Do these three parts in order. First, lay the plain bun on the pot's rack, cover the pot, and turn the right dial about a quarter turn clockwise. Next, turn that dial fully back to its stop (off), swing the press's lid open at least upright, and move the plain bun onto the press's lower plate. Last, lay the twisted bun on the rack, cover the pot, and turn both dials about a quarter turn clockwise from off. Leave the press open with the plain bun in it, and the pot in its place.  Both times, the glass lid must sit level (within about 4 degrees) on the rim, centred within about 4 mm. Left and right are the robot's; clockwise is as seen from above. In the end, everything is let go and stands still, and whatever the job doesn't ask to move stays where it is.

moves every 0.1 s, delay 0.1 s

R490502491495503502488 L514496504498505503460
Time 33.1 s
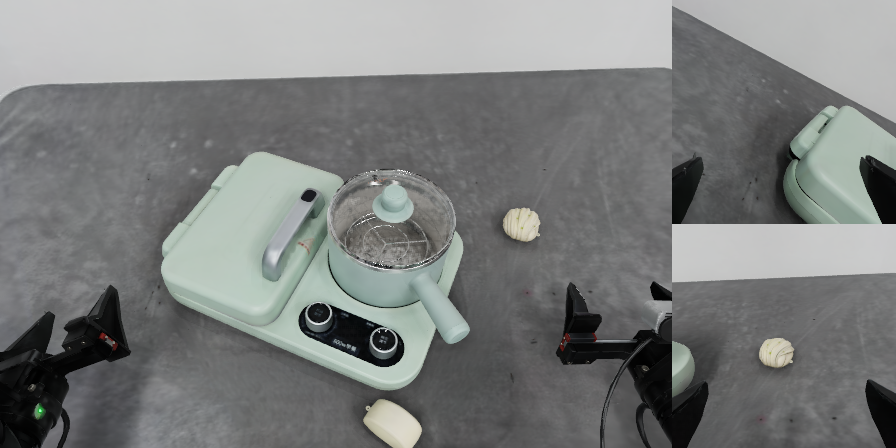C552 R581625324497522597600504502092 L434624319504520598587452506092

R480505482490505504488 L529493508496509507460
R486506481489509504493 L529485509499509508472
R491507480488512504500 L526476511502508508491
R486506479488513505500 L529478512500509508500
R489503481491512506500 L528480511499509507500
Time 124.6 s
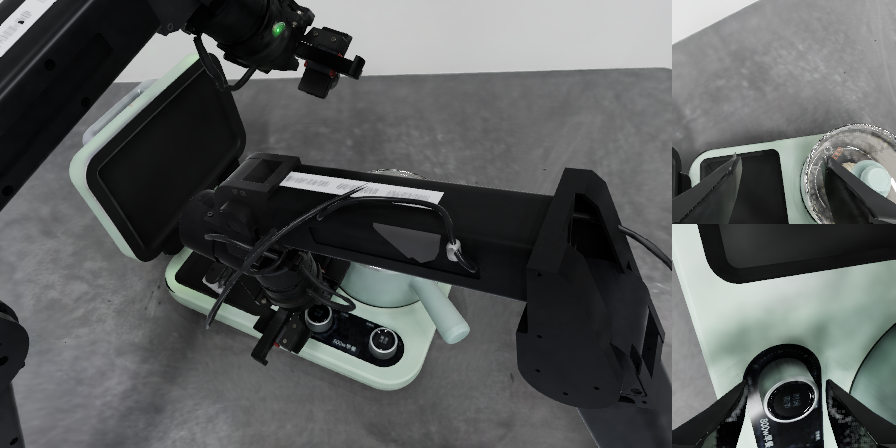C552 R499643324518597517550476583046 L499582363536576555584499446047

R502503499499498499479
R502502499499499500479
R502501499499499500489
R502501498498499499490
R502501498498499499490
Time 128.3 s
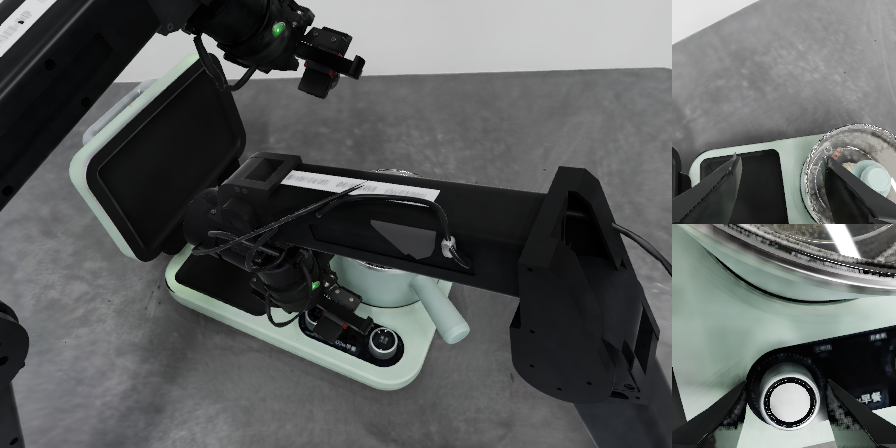C552 R498642324519597516581494441045 L499582363536576555584499446047

R493455492503500505500
R494454492503501504500
R498474494
R502492497
R502501499
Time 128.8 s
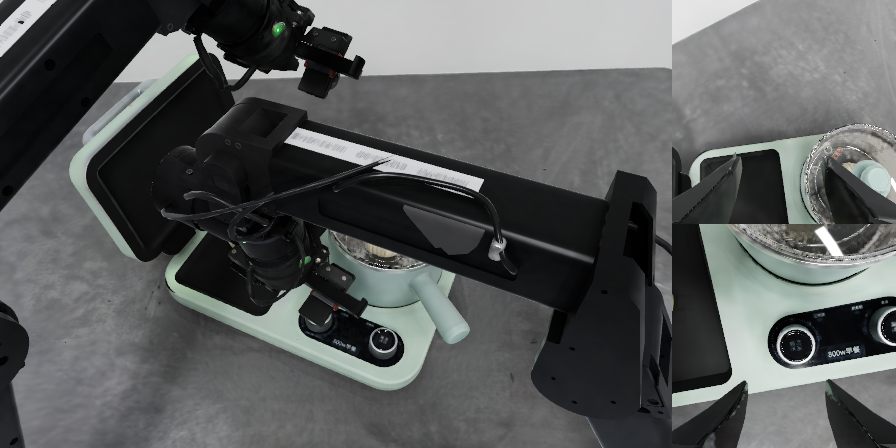C552 R495626321513597520581502441045 L499582363536576555584499446047

hold
hold
hold
hold
hold
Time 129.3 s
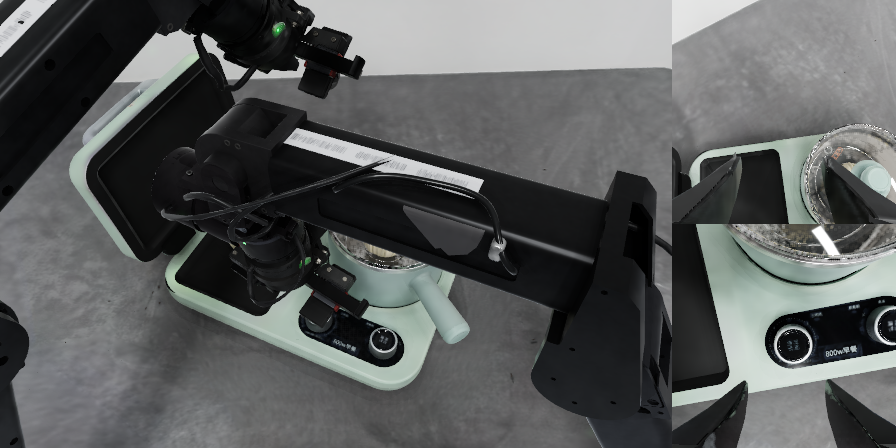C552 R495626321513597520581502441045 L499582363536576555584499446047

hold
hold
hold
hold
hold
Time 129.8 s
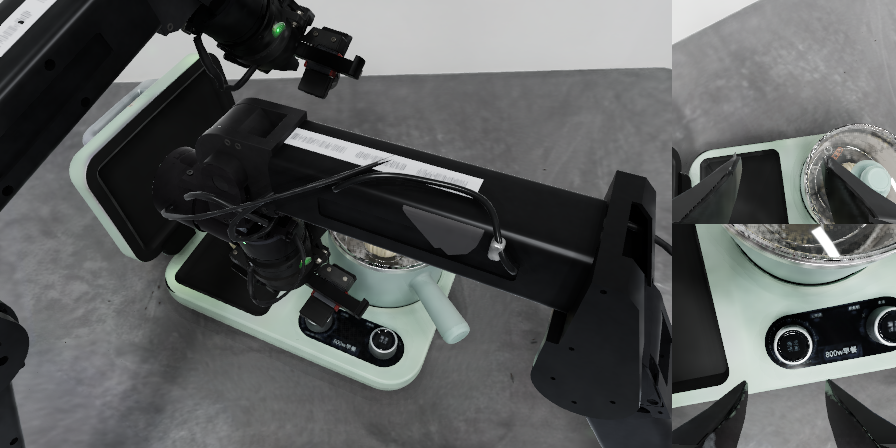C552 R495626321513597520581502441045 L499582363536576555584499446047

hold
hold
hold
hold
hold
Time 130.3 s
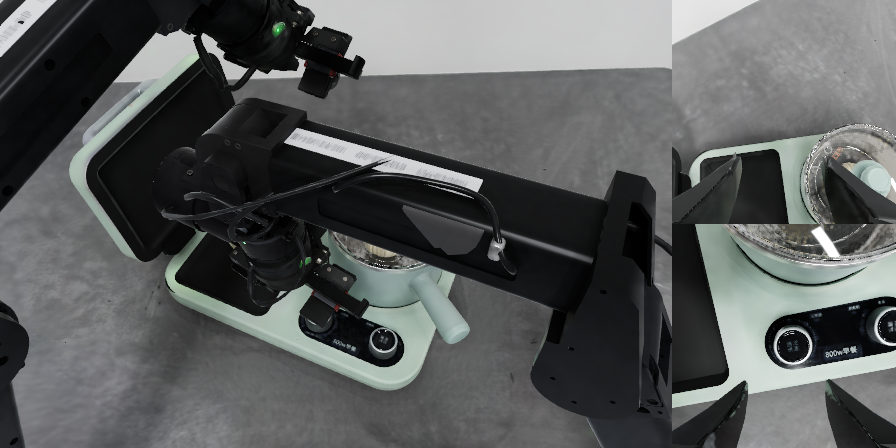C552 R495626321513597520581502441045 L499582363536576555584499446047

done
